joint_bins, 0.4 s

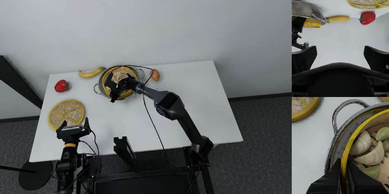R joints 44 135 -110 21 38 -39, 386 149 73, 20 55 -81, 94 -35 -1, 8. L joints 3 -1 0 -3 18 0, 182 303 180, 97 6 -26, -6 100 -1, 100. Camera -142 -36 949, 49 -2 -87, -8 -100 -2

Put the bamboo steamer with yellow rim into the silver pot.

128 128 130 129 125 127 0 128 128 128 128 128 128 255
